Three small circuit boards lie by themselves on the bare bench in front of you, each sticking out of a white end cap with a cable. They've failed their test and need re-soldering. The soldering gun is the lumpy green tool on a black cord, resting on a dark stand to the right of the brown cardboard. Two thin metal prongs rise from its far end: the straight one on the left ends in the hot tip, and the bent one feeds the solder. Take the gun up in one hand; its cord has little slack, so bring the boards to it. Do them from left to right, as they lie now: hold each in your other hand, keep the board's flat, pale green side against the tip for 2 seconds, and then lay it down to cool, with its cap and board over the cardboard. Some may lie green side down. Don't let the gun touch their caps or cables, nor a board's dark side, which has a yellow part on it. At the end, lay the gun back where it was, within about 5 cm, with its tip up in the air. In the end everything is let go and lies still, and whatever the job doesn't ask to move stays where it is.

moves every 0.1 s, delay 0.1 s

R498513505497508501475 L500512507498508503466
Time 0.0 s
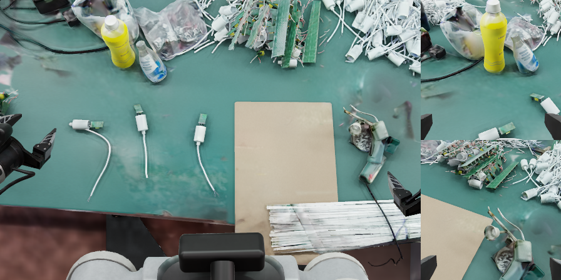C574 R605774311470558576592497538080e593766196 L409773337534559574591501458080e398763219

R496526510494516501475 L499524513497516505466
R491534514493521502486 L497536517494522507480
R490537516493524502500 L496541519493524508500
R488537517493525502500e511486498 L495542520493525509500
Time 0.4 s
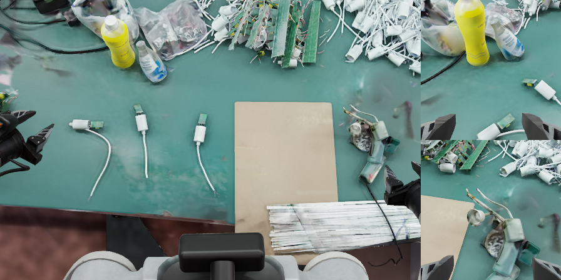C574 R604786316491564576599501511055e591770197 L409785343548566558573506432047e390751230

R489548513489528502500e521489507 L494541520493525509500
R488558508486532503500e518506520 L494541520493524509500
R488565504483536503500e509526533 L492542519493524510500
R488568497482539503500e503535539 L491546515492525511500
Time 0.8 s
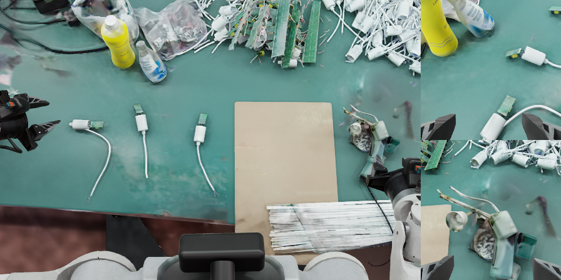C574 R604797321509569572599504484055e593771200 L409799353558574534542509410047e387730256

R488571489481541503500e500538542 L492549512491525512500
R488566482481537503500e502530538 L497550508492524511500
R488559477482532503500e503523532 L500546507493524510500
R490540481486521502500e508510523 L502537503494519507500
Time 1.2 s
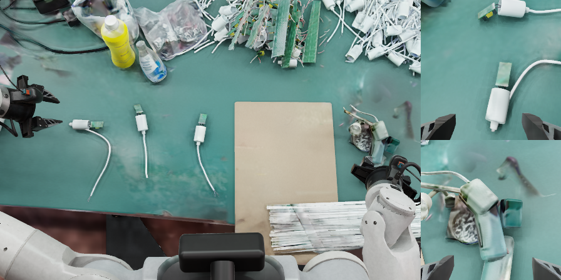C574 R603815319530578554586502448055e594777208 L408816357554584506506503400047e397723286

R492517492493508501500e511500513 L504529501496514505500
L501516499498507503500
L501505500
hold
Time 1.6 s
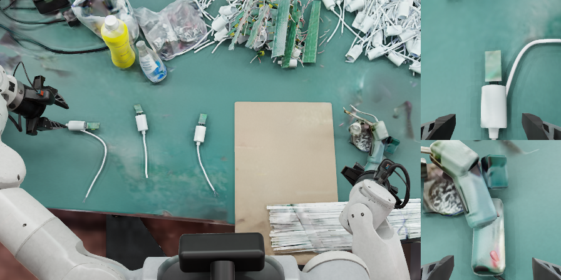C574 R601819317533582547582500442055e596779212 L409823357550586497493500400047e404729295

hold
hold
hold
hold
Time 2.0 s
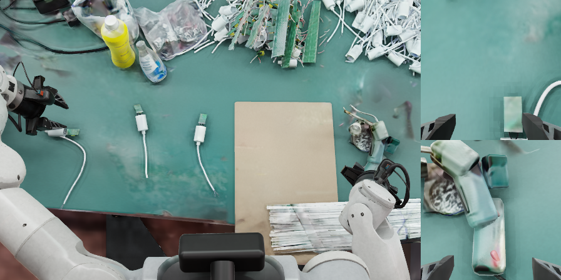C574 R600819317533582547582500443055e596779212 L409823357550587496493500400047e404729295

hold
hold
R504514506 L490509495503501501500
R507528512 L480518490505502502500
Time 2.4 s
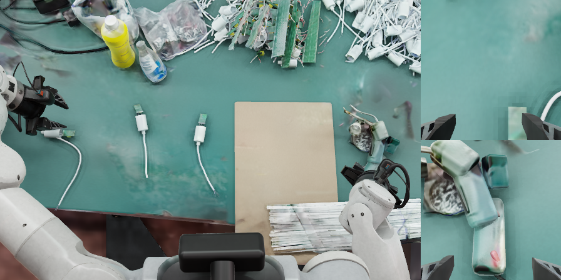C574 R601821318533582547582500443055e597779213 L408824358549587498492503400047e403730295

R510535514 L474524483504501502500
R511535517 L474526483504501503500
R509526514 L481522487502501502500e500507500
R507517511 L490518490501501501500e505505505
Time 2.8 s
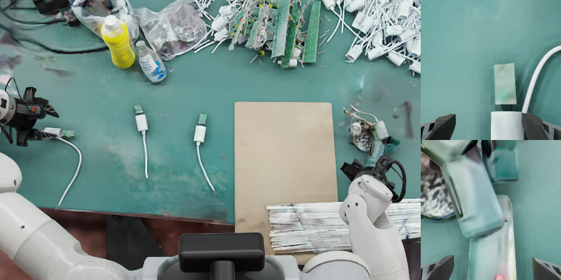C574 R605835323533582547582500442055e598780217 L399833353547588503490509401047e402732293

R505510508 L496514495
R504507505 L501510496
R502503503500499500460 L500506497499500501460
R501501501500499500460 L499503497499500501460
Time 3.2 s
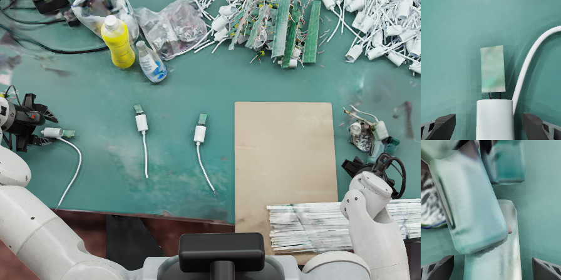C574 R606838325533582547582500443041e598781219 L399837352546589503489509401033e404733295

R501499500500500500460 L500501498500500500467
R500499500500500500466 L500500499500500500475
R500499500500500500466 L500501499500500500475
R501499500501500500466 L500501499500500500475
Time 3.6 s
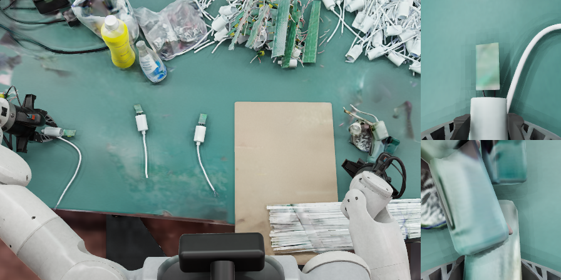C574 R606838325533582547582500443035e598781219 L399837352546589503488509401026e404733295

R501500500
R500500500
hold
hold
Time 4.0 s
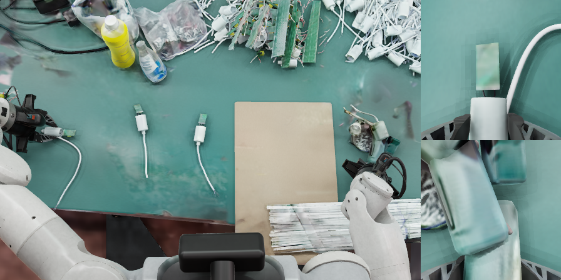C574 R606838325533582547582500443035e598781219 L399837352546589503488509401026e404731295

R499484501 L506481499
R500469501 L512461499
R500457503501496495490 L533454503501501501490
R499454504500493490490 L551461502501503502490
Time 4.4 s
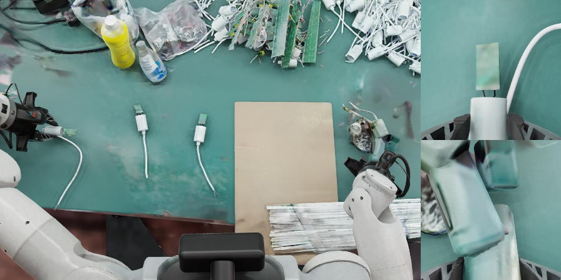C574 R606828325534581547583498444035e600780219 L404827351544590502488508401026e403721293

R498463505500490486490 L567477499501506502490
R498473507501487483490e527476508 L570490499501507503490
R497482504499486482490e529471508 L572497496500507504490e512484506
R498484503498486481490 L571498496500506504490e513489509
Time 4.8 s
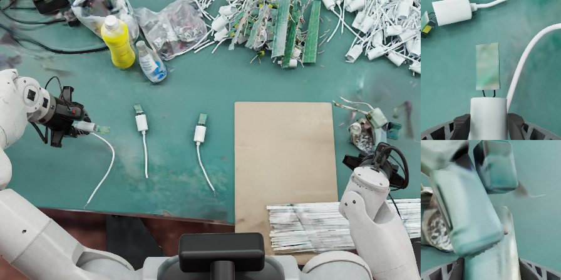C574 R605816327543573553588479458035e606774222 L430822349538592499481507402026e407708293

R498486504498486481490 L573497497500507503490
R498488504499486482490 L572498497500507503490
R498489504499487482490 L572499497500507504490
R497490503498487482490e519473514 L571500494499506504490
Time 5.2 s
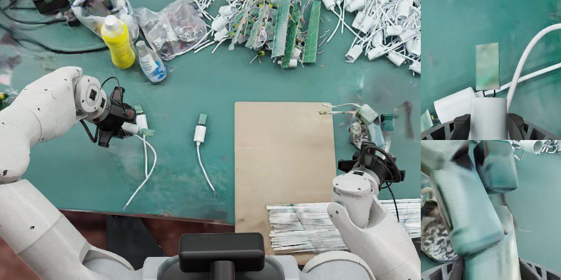C574 R604811329550562561586455475035e614765225 L459822348533594497473506404025e416705299

R497488504499486482490e519471515 L572500494499507504490e532503522
R498487505499486481490 L571501494499507504490e534507522
R497490503499487482490 L572501494500506503490
R498488504500487483490 L571501496500506504490
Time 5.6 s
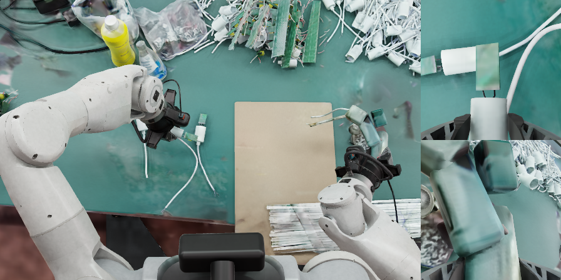C574 R603806330552550569575434491035e620756230 L487822346526596494465503406025e432706308

R498491503499490487490 L571501496500507504490
R498493503499492489490 L572501496500506504490
R499494503500496494490 L571500496499506504490
R500496502 L572499497500506503490
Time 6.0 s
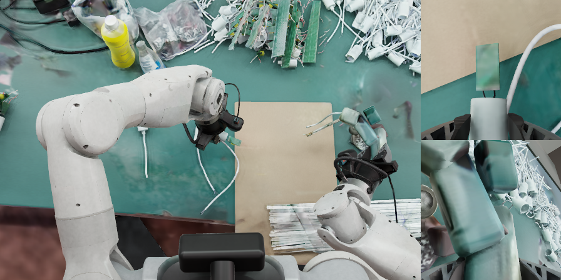C574 R603804331551544574565424500035e623750233 L515822343519598491457500410025e453709313

R500497501 L570494501500505503490
R500496502 L568489502500506504490
R500497502 L553487507501504503490
R500497502 L539487507500503501490
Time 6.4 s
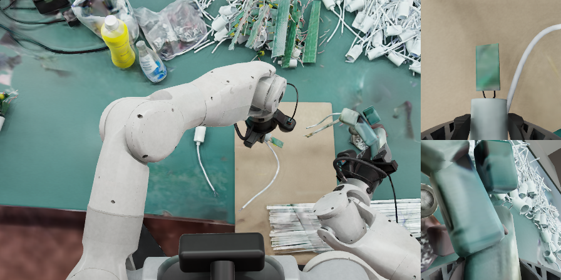C574 R603804331551544574565424500035e623750234 L542818344512599489450497413025e475715312

R500497502 L519492506
R500498501 L508497502
hold
hold
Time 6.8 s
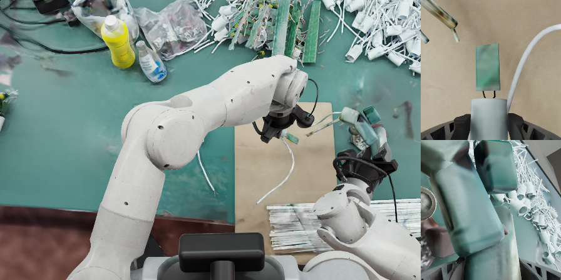C574 R603804331551543574565424500035e623750234 L545817345512599490450497414025e481717311

hold
L509502503
L517504506
L516501506
L511497505
L506494504
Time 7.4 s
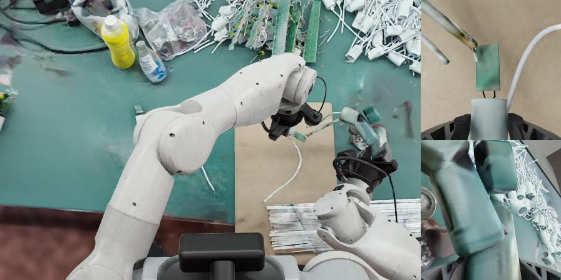C574 R603804331551543574565424500035e623750234 L550817347512599489449497414025e485721310

L505495502
L503497501
L502498501
L502499500
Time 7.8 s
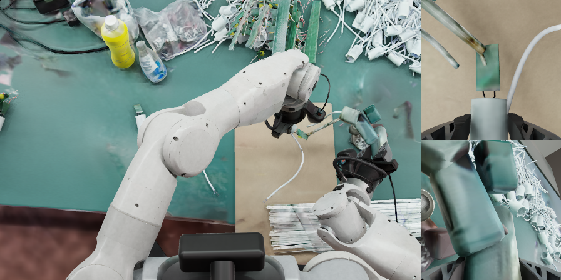C574 R603803331551543574565424499035e623750234 L551816347512599489449497414025e487721309

L502499500
L502499500
hold
hold
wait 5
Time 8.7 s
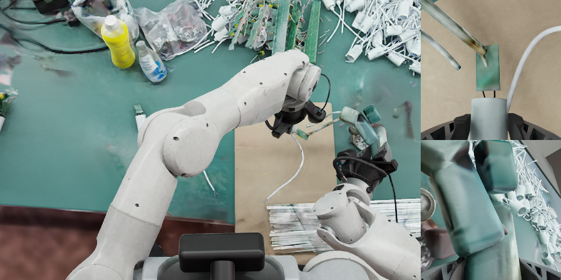C574 R603803331551543574565424500035e623750234 L551816347512599489449497414025e487721309

hold
hold
hold
hold
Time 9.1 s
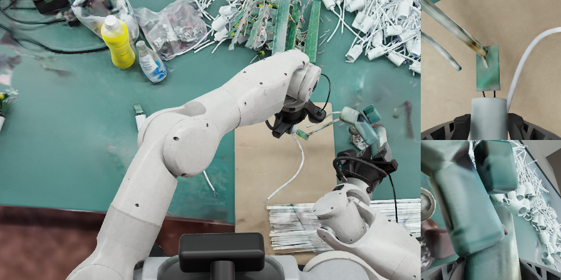C574 R603803331551543574565424500035e623750234 L551816347512599489449497414025e487721309

hold
hold
hold
hold
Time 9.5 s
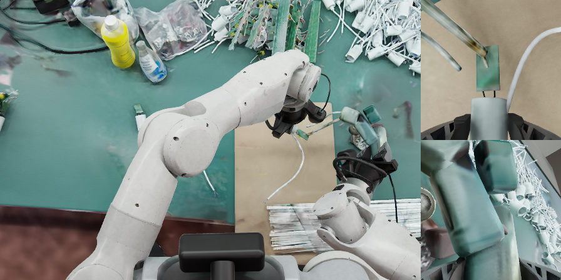C574 R603803331551543574565424500035e623750234 L551816347512599489449497414025e487721309

hold
hold
hold
hold
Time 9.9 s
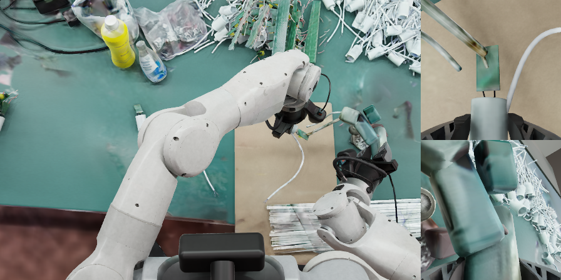C574 R603803331551543574565424500035e623750234 L551816347512599489449497414025e487721309

hold
hold
hold
hold
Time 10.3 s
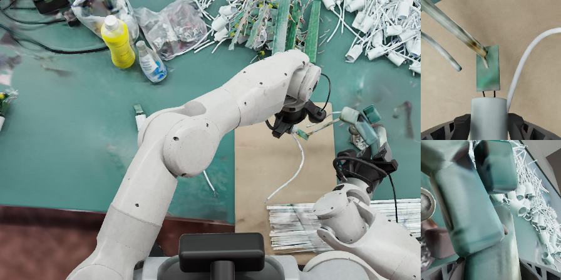C574 R603803331551543574565424500035e623750234 L551816347512599489449497414025e486721309

hold
L489512501501496498490
L480524501501492496490
L475523506500485493490
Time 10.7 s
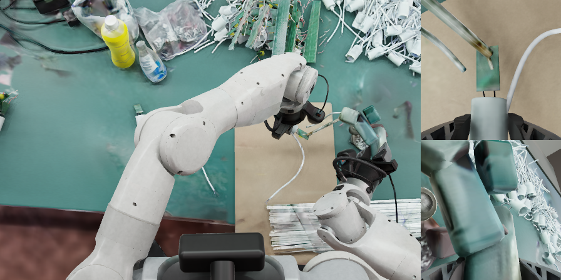C574 R602804331551544574565424500035e623750234 L549819349517598493454501411025e482721311

L483518510500481489490
L487514512500479488490
L489513511499479488490
L491513511499479487490
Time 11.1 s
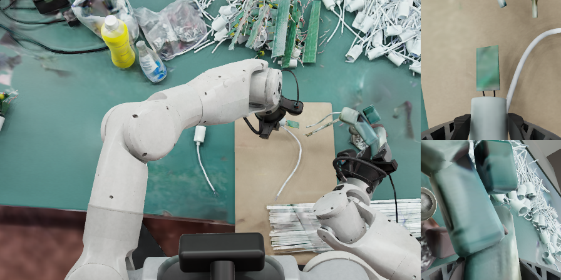C574 R603804331551543574565424500035e623750234 L545824355535594502483509402025e468723315

L491515513500479487490e476507503
L491520510499481489490e486507501
L488524510500484492490
L490524505500489495490
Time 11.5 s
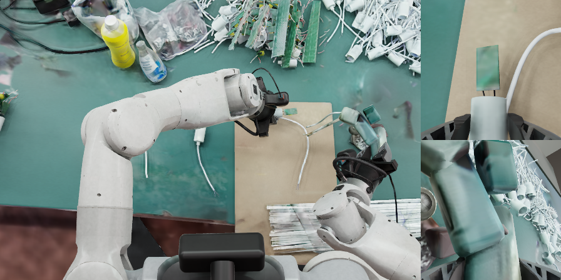C574 R603804331551543574565424500035e623750234 L544829362549586516513511401025e461727317

L494522498498495498490
L497515497e511499500
L496512498e514494499
L496507498501501502517
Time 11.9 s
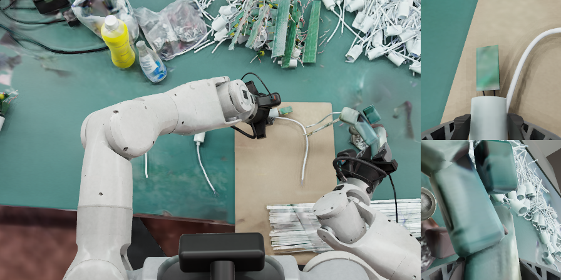C574 R603804331551543574565424500035e623750234 L543835362551585517518509402025e460729317

L496504499500500501517
L498503498499500500514
L498503497
L498503498
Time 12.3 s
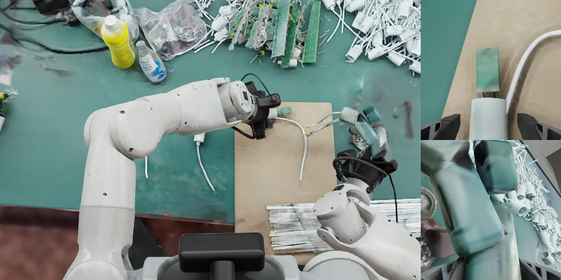C574 R603804331551543574565424500035e623750234 L543835363550584518518510402041e462729317

L497504497
L497504498
L498502498
hold
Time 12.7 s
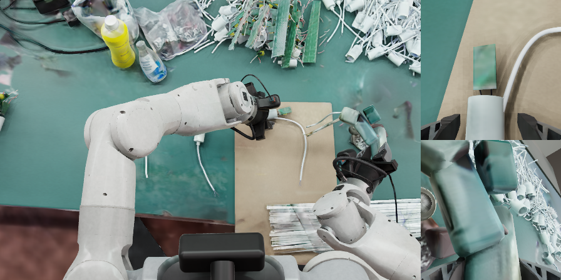C574 R603804331551543574565424500035e623750234 L542836362550585517517509402041e461728317

hold
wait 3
L493482498500500500505
L487464496500500500505
L472457496501491499500
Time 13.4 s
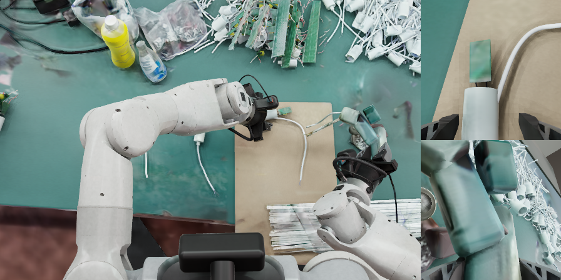C574 R603804331551543574565424500035e623750234 L539830361550585517518509402045e457723316

L459462492501483499500e461456490
L451477487500479498500e460467488
L450488489500477498500
L448495487499475498500
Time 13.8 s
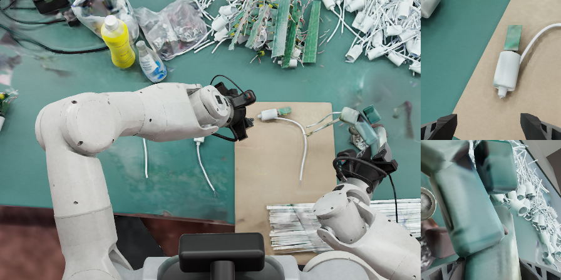C574 R603804331551543574565424500035e623750234 L520820358544584532547509412045e441711313

L450494487500475498500
L450494487499475498500
L450494487499475498500
L450494488500475497500
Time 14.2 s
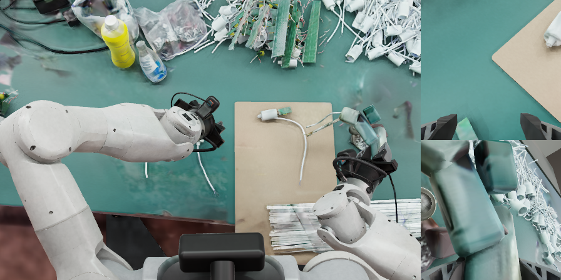C574 R603804331551543574565424500035e623750234 L499817354531582547577507436045e426709307

L450495488500475497500
L449495488499475498500
L450494488499475498500
L452496490500475497500
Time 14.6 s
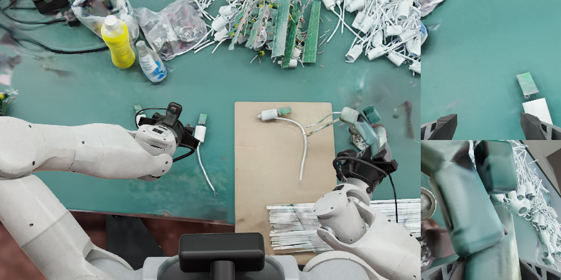C574 R603804331551543574565424500035e623750234 L477815350514582556595504469045e413710299

L454499491500475497500e474511480
L462508495500475498500e484516491
L472516498500476498500
L484521501499482498500
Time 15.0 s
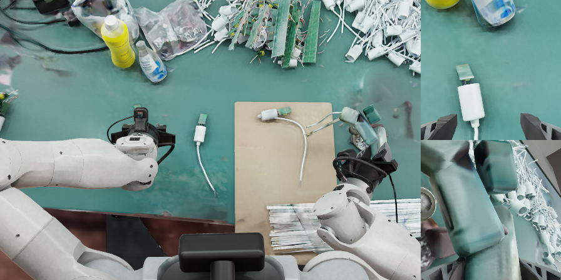C574 R603804331551543574565424500035e623750234 L460819349494581558600501509045e407715296

L493521504499487499500
L499513503500493500500
L502505501
L502501500
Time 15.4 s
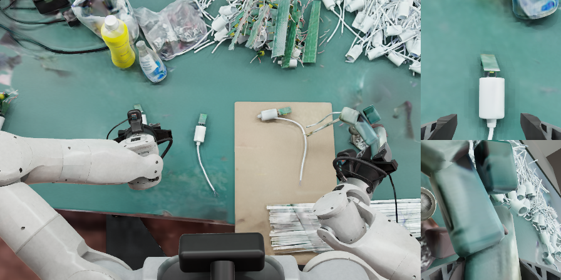C574 R603804331551543574565424500035e623750234 L458823350489582557598500518045e408718298

L502500501
hold
hold
hold
hold
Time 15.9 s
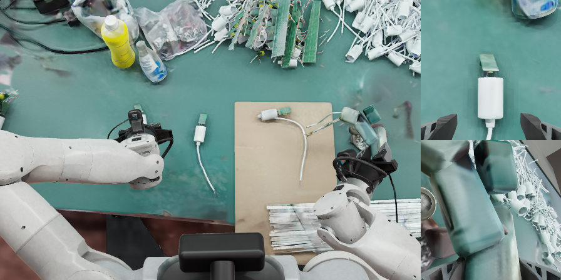C574 R603804331551543574565424500035e623750234 L459823350489582557598500518045e409719299

hold
L499514510
L497529519499501499500
L495531519
L495525515e518505515
L498517510e519497514
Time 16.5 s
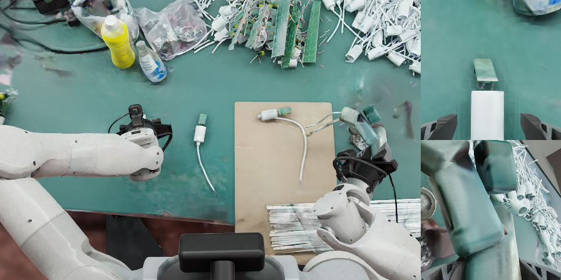C574 R603804331551543574565424500035e623750234 L458834357491582556598499517045e412723302

L496509508
L497503505501500501460
L498502501500500501460
L499501499500500501469
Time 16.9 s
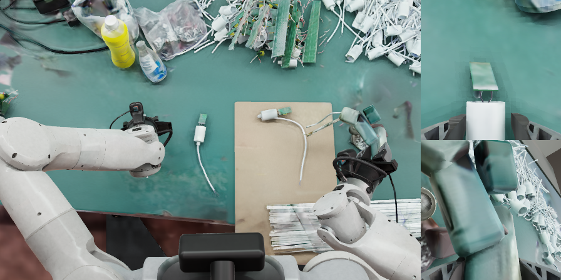C574 R603804331551543574565424500035e623750234 L457836359490582557599500517026e416723305

L499501499500500500475
L500501499500500500475
L499501499500500500475
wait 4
L505483498
L510465498499501500490
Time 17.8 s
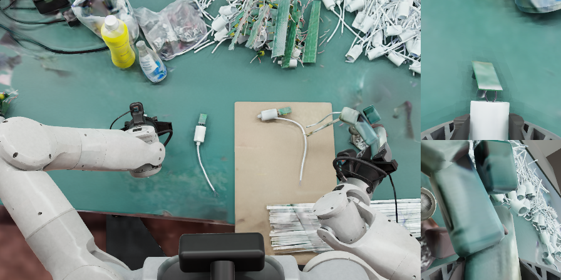C574 R603804331551543574565424500035e623750234 L457835357489582556598501518026e417721305

L531457498501508499490
L547460495502512498490
L560479487501517498490e523483510
L564493485500519498490e530491516
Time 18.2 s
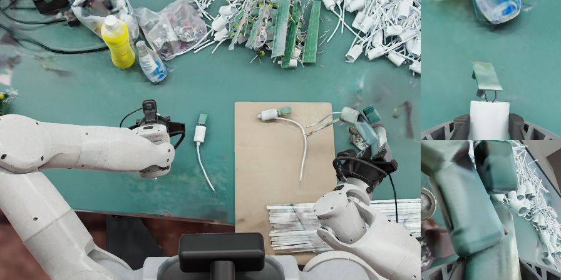C574 R603804331551543574565424500035e623750234 L473822354499582557600499503026e420714305

L563501481500520499490
L564502481500520498490
L565504480499520498490
L564503481499519498490
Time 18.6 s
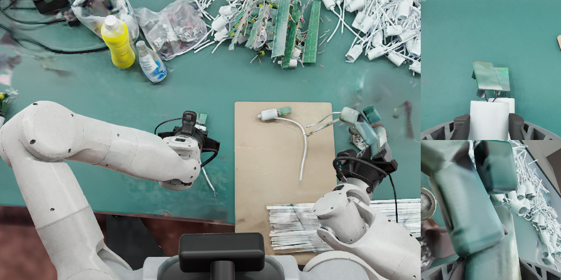C574 R603804331551543574565424500035e623750234 L501824344518583553596497472026e435714312

L564503481500519498490
L565503481500520498490e545499510
L565502482500520498490e548497507
L563500486501520499490
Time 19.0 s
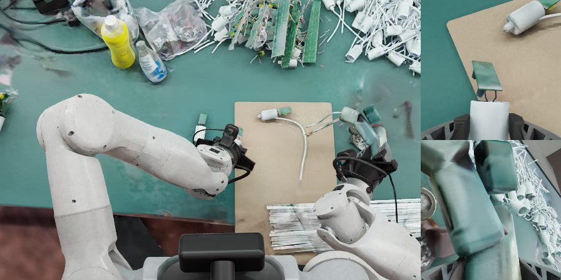C574 R603804331551543574565424500035e623750234 L524826336533583545586494449026e448716315

L562495491501519498490
L562491494500518498490
L549488501500514498490e531490496
L537487505501510498490e526487495
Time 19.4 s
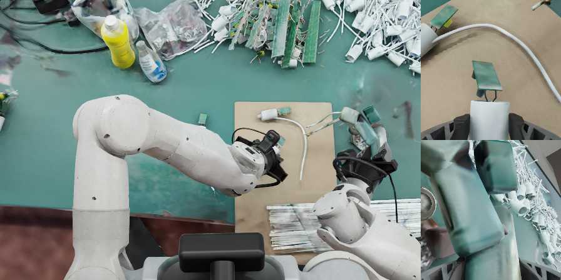C574 R603804331551543574565424500035e623750234 L548823333545582534569491428026e462715315

L517491507502505500490
L506495504
L503497501
L503497501
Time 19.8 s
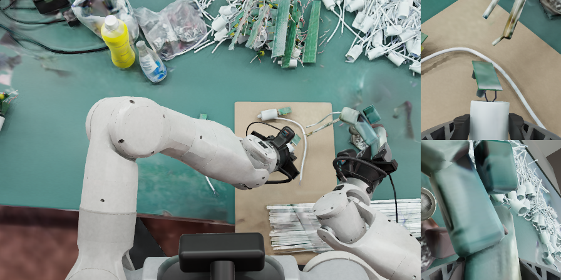C574 R603804331551543574565424500035e623750234 L550822334546582533567492427026e466713314

L503497501
L503497501
L502498500
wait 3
L504495502
L507490504
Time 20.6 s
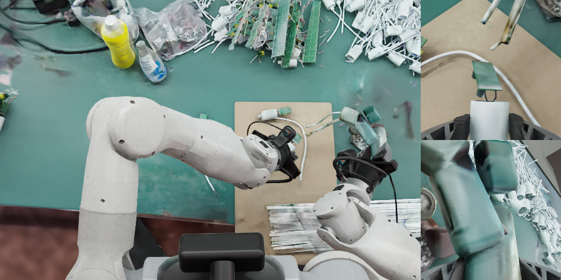C574 R603804331551543574565424500035e623750234 L551821334546582533567492426026e466712314

L508489505
L506491504e507489496
L504494502e508489496
L502495504
